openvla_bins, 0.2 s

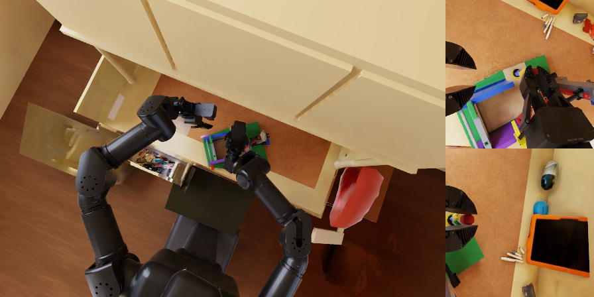R 74 -98 1003, 15 -60 78, 98 21 -3, 15. L -57 -115 962, 46 15 87, -16 98 -9, 23. Camera 1126, 0 -12 -99

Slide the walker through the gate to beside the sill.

128 128 127 129 128 130 77 128 128 128 128 128 128 63
